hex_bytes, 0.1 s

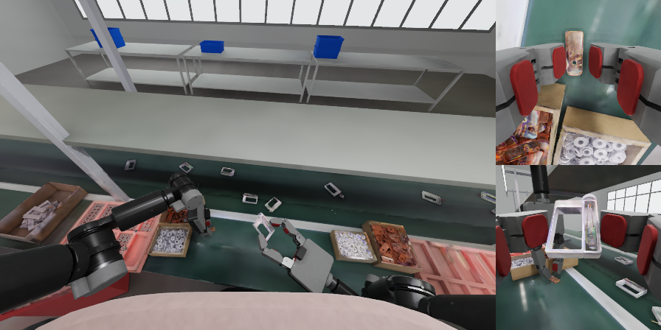R 70 644 269, -78 -16 60, 61 2 79, 32. L -197 854 348, 7 100 2, 20 1 -98, 33. Base. Camera 881, 1 73 69, 100 -1 0

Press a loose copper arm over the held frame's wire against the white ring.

800800800800800800C6A7F47FE7FD7FA7F1803B08800800800
